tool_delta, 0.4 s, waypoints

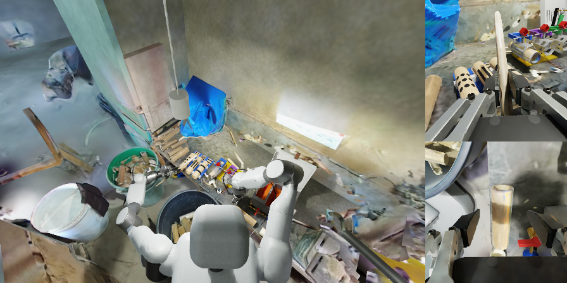R 192 1225 503, 10 99 -9, 65 0 76, 70. L -247 1175 767, 85 24 47, 49 0 -87, 15. Camera 1335, 1 74 67, 100 -1 0

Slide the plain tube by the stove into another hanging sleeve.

R506499578500500503501 L500500500500500500485
